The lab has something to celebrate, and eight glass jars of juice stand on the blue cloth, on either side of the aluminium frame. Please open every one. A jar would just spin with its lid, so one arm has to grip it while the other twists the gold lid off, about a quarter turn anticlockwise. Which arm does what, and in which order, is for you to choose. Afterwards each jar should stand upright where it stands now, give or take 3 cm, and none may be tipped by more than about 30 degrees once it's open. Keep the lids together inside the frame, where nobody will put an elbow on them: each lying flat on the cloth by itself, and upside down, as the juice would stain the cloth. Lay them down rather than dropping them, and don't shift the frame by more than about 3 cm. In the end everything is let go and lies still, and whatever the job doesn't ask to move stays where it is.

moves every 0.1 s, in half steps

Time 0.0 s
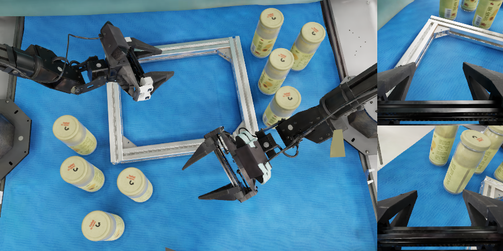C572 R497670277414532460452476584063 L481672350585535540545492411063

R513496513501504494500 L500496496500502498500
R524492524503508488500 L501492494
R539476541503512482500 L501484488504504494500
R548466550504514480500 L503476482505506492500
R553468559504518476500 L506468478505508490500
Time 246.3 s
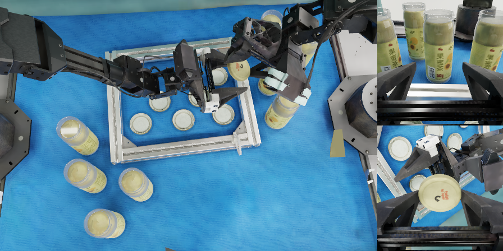C572 R519649332443582504419444518054 L525674341599503514514498401062

R462502469502494524490 L432474468501506508500
R463504467502492524490 L428472468503506508500
R463506467500492524490 L429472466501506510500
R464508469500492524490 L429474462501506510500
R465506467500492524490 L429476462501508512500
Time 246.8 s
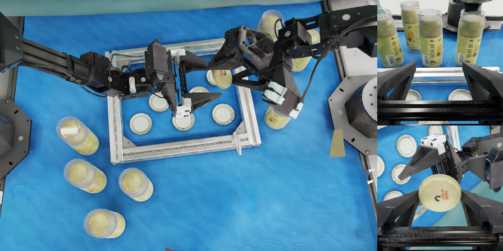C572 R510647327427569502432428513054 L509668335599510511511499401062

R465506467502492524490 L431474462501508510500
R467506467502492524490 L433470460501506510500
R470504469500492524490 L441472461499506508500
R472504472500492524490 L443468457499506506500
R472502474500494526490 L445462457
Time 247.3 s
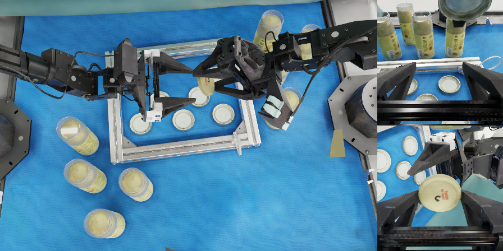C572 R503645323416554500446416508054 L497660329599515508508501400062

R476504474500494524490 L453464460
R478504474500492526490 L455462462500502498500
R478500474500492528490 L455456460501502492500
R484500477502492524490 L461462465501502492500
R486494475502494526490 L467464465501502492500
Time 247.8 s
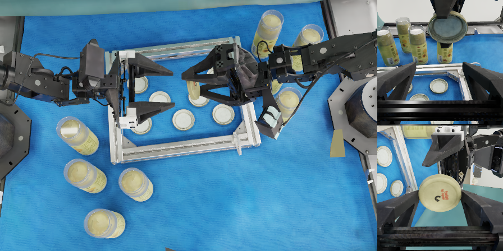C572 R496642319406533497467406504054 L486648321599510507507500400062

R488492477502494526490 L470468469499500492500
R490492479500494524490 L475470468499500492500
R495498484499496516490 L484486479
R492492481500496522490 L486486477501502494500
R488484477501494530490 L484480475501502490500
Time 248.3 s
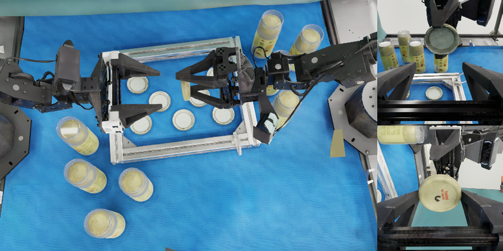C572 R492638317401514496486401502054 L480639317600502508508499400062

R490484475502494526490 L496488478501502494500
R496490482500496520490 L507500485
R497494484499496514490 L515512493
R499498486499496512490 L516512495
R503500486499496506490 L514512495
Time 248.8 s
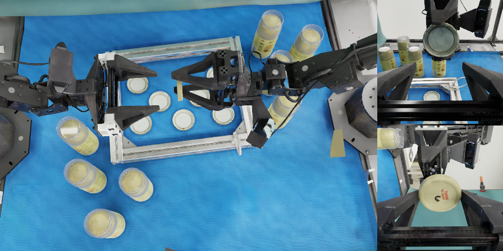C572 R489634316400500495500400500054 L480637315600499508508499400062

R505504486 L513510493
R505508486 L513508493
R505506486 L513510493
R505506486 L511512493
R505508488 L508508495
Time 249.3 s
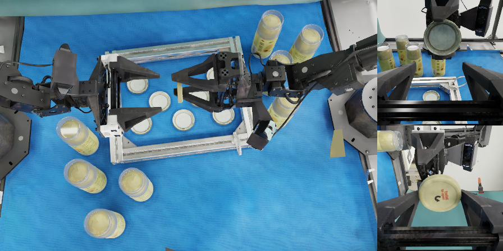C572 R490634315400499494501400500054 L481638315600500508508499400062

R504506494 L504504496
R504504498
R502502500
hold
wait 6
L516500497500502500500
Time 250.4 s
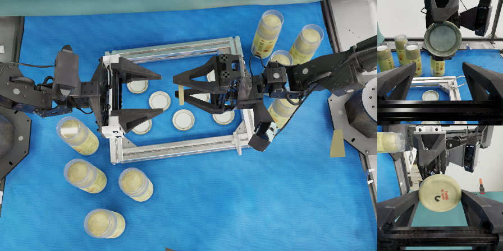C572 R490635314400500493500400500054 L482639314600500507507499400062

L535502491500506500500
L549496494
L550492498
L538474501
L524458502498500498500
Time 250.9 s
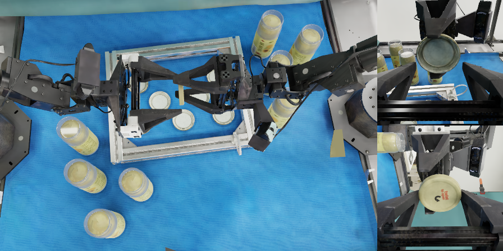C572 R490635314400500493500400500054 L491637313600500505505501400062

L512462501
L504468500
L502488500
L502498500496500500500
L500498500496500500478
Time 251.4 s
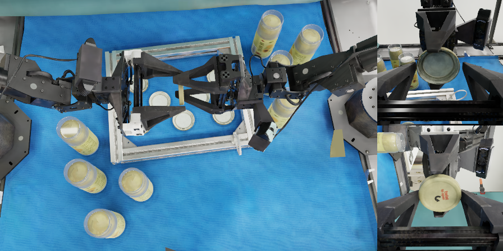C572 R490635314400500493500400500054 L492634313600500505505500400062

L500496500496500500478
R500500504500500502514 L500498502498500500486
R500500504500502500510 L500498502498500500486
R504500504500502500507 L488498499498500500486
R506500502 L476496500
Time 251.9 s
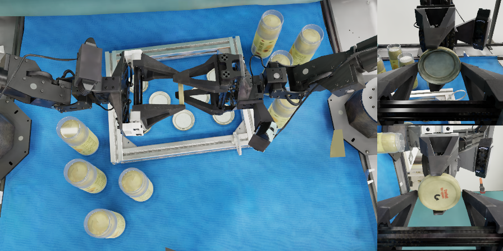C572 R490635314400499494501400501062 L492633313600500504504500400055

R524502502 L453516506497496508490
R538502503 L437538509497496518490
R536500501 L443540511497494518490
R546500502 L454554520496492526490
R558504503 L459570533495488536490
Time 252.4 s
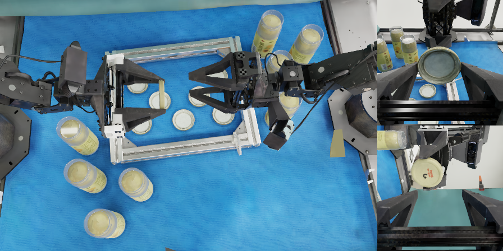C572 R498634315400499494500400502062 L482640314599512506506498400055

R563506493502496500500 L470578544494486544490
R560508481502492500500 L478578550494484548490
R555510466502488500500 L490570553494484548490
R552512456502484500500 L499562554494486546490
R549512448502482500500 L505562559494486544490
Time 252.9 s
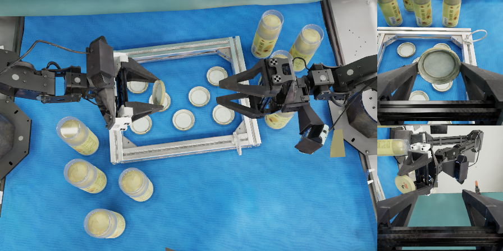C572 R511634310401498488502400501062 L480656322588546513516498401055

R545514444502480500500 L509562561492484546490
R543516441502480498500 L513558561494486546490
R541514437502478498500 L513554561492486546490
R542516435502478498500 L511552559490488545490
R539518437502478496500 L511550559488488543490
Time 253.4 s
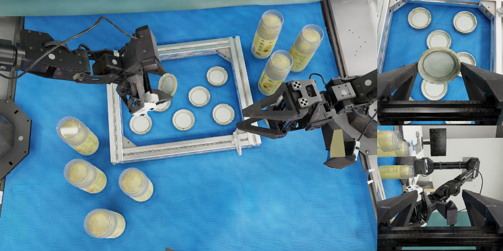C572 R519635299403497474503400501062 L483668332568572516523500403055

R537518439504478496500 L511550555488488543490
R535518441504478496500 L510546553488488543490
R533518445502480496500 L506542549488490545490
R531518446502480496500 L502538546486490545490
R528516452504482498500 L500532544484490543490
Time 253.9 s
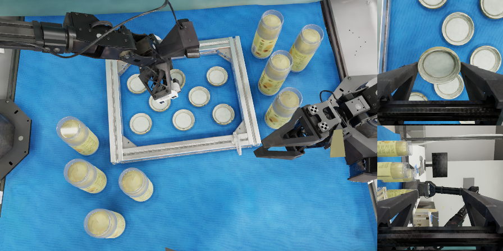C572 R527637285409498458502400501062 L486680342535593511529501404055

R526514454504482498500 L497530540484490543490
R524512458502484498500 L495526536485490541490
R523512460502486498500 L491524531485490541490
R521514464502486496500 L492520527487492533490
R519514467502488496500 L490518523490492527490
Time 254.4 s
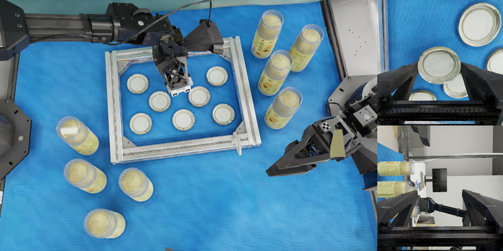C572 R532637277414498448502400501062 L486688346505600501532499405055

R516514471504490498500 L495516518495494516490
R516512473502490498500 L497512516498494506490
R510514481504492498500 L497504512
R507514485504494496500 L499502512
R507514483502494496500 L499502512
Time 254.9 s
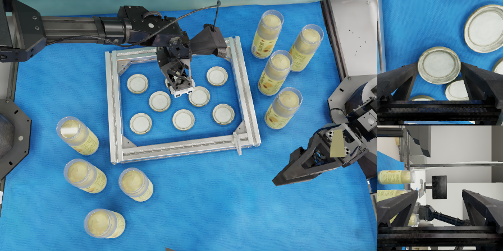C572 R534637273417498444502400501062 L486693347500600499533499406055

R509514483502494496500 L501500512
R510512481502494498500 L497502514
R509514483502494498500 L499502512
R505514486502494498500 L497500512
R503512492 L497496512
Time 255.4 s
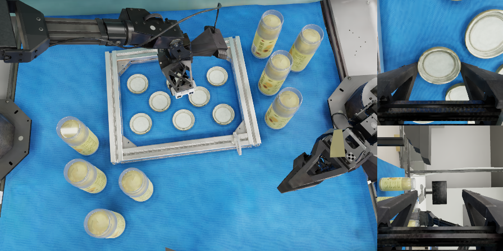C572 R536637270420497441503400502062 L487695347501600500533499406055

R500516496 L495496512
R498514498 L495496512
R498514500 L493496511
R498512498 L493494511
R500510498 L493496511
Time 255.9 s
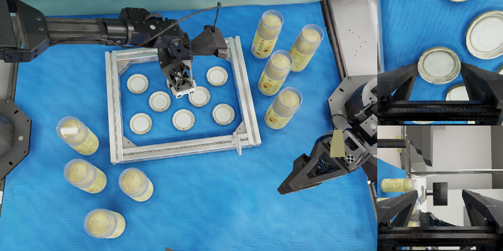C572 R536638270420498440502400501062 L487695348501600499534499406055

R498508500 L493496509
R500504502 L496498502
L498498496
L498498496
L499498494
L500496496
L498498496
L501500494
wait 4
L502496498
hold
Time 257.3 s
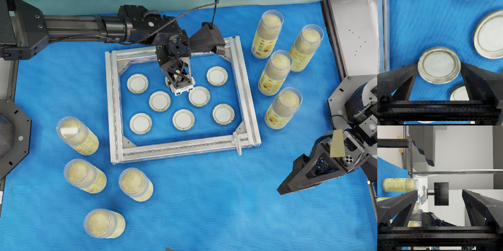C572 R536639270420499440501400500062 L486695349500600499536499407055

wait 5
L500498504
hold
L500498504
L500498504
hold
L500498502500500500514
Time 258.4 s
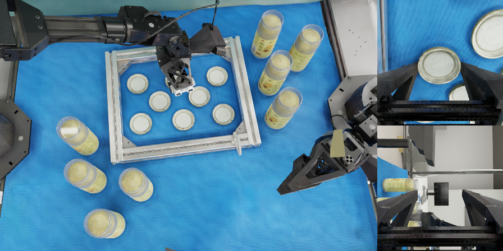C572 R536639270420499440501400500062 L486695349500600499535499406055

L502496502500500500509
L502498502500500500506
L502498500
L506476501
L508456503502500496500
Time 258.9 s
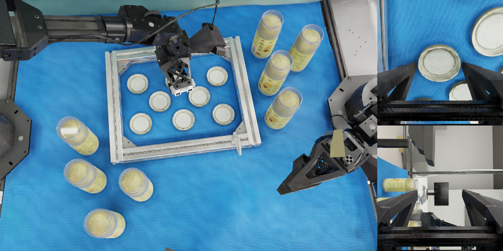C572 R536639270420499440501400500062 L486693348500600499535499406062

L508434503
L506424502
L478426496
L453430486500498500500
L433444482
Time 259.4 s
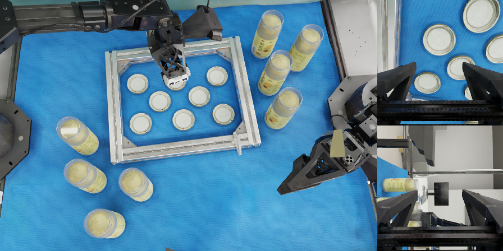C572 R536639270420499440501400500062 L482677347502600500535499406062

L423464480
L423472482
L423476482500496500500
L423476484
L423478484502496498500
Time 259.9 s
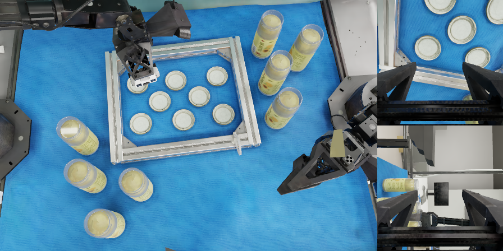C572 R536639270420499440501400500062 L466668342504600501536500407062

L423478484502496496500
L423476484502496494500
L431478486502496494500
L425464484505496490500
L421448481505496486500
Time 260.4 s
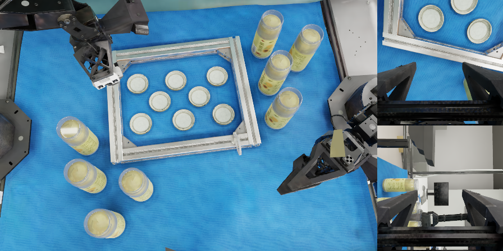C572 R536639270420499440501400500062 L451658337513599505537500407062

L421434481505496484500
L423432484505496486500
L435444485503496490500
L449454488502496494500
L470484494
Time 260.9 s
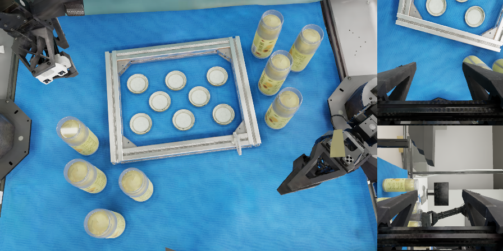C572 R536639270420499440501400500062 L437641334526596511539500408062

L486506499
L498520504495500508500
L499522506495500508500
L500522504495498508500
L502522504495498508500
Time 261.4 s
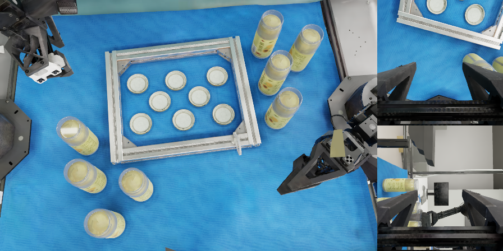C572 R536639270420499440501400500062 L435640333526596511539500408062

L502516502498500506500
L500510502
L500506500
hold
hold
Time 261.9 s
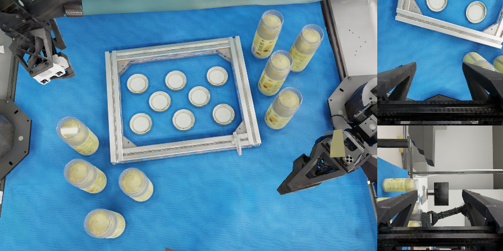C572 R536639270420499440501400500062 L435642334524596510539500408062

hold
hold
hold
hold
hold
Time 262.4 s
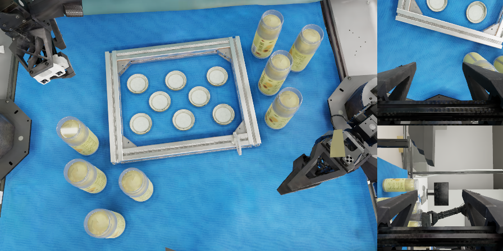C572 R536639270420499440501400500062 L435642334524596510539500408062

hold
hold
hold
hold
hold
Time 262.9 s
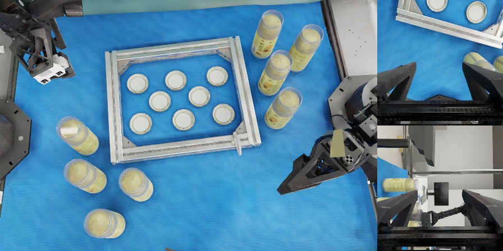C572 R536639270420499440501400500062 L435642334524596510539500408062

done
